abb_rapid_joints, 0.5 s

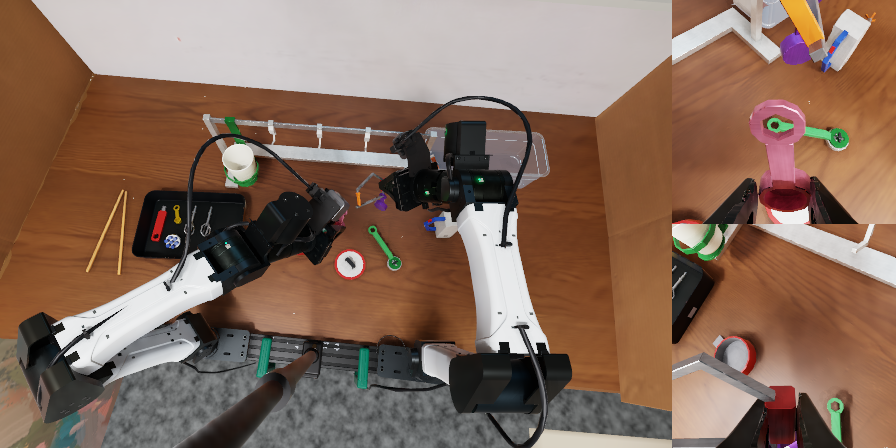R joints 7 84 79 -57 -35 -16, 333 -122 261, 34 60 -73, 58 -74 -34, 12. L joints -47 71 53 -23 4 -9, 247 -29 229, 49 -61 -62, -69 -70 14, 22. Camera 17 -44 871, 34 2 -94, 10 -100 1
T_ROB_R: MoveAbsJ [7.2,84.0,79.5,-56.6,-34.9,-15.9], vmax, fine, tool0;
T_ROB_R: g_MoveTo 11.9;
T_ROB_L: MoveAbsJ [-47.3,70.8,53.5,-22.6,3.9,-8.6], vmax, fine, tool0;
T_ROB_L: g_MoveTo 22.4;

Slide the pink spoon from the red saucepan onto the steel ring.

T_ROB_R: MoveAbsJ [6.8,84.3,79.9,-56.8,-36.7,-16.1], vmax, fine, tool0;
T_ROB_R: g_MoveTo 0.0;
T_ROB_L: MoveAbsJ [-47.7,69.7,54.6,-22.3,5.6,-8.9], vmax, fine, tool0;
T_ROB_L: g_MoveTo 0.0;
